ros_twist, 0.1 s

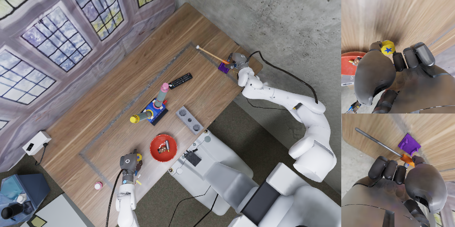R 474 -540 77, 25 4 -97, -18 98 0, 15, tips -44 -148 233, -42 -173 233, -17 -140 135, 2 -140 134, 18 -144 125. L 481 266 59, 0 0 -100, 95 -32 0, 40, tips -63 140 229, -62 192 229, -28 144 137, -6 147 132, 11 152 128. Camera 395 82 1123, 11 -13 -98, -74 -68 0

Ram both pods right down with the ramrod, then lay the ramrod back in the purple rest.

right_twist: {linear: {x: 0.050, y: 0.087, z: 0.061}, angular: {x: -0.03, y: -0.09, z: 0.33}}
right_gripper: {position: 0.000}
right_thumb: {thumb_x: 0.000, thumb_y: 0.000, thumb_z: 0.000}
right_index: {index_x: 0.000, index_y: 0.000, index_z: 0.000}
right_middle: {middle_x: 0.000, middle_y: 0.000, middle_z: 0.000}
right_ring: {ring_x: 0.000, ring_y: 0.000, ring_z: 0.000}
right_little: {little_x: 0.000, little_y: 0.000, little_z: 0.000}
left_twist: {linear: {x: 0.000, y: 0.000, z: 0.000}, angular: {x: 0.00, y: 0.00, z: 0.00}}
left_gripper: {position: 0.000}
left_thumb: {thumb_x: 0.000, thumb_y: 0.000, thumb_z: 0.000}
left_index: {index_x: 0.000, index_y: 0.000, index_z: 0.000}
left_middle: {middle_x: 0.000, middle_y: 0.000, middle_z: 0.000}
left_ring: {ring_x: 0.000, ring_y: 0.000, ring_z: 0.000}
left_little: {little_x: 0.000, little_y: 0.000, little_z: 0.000}
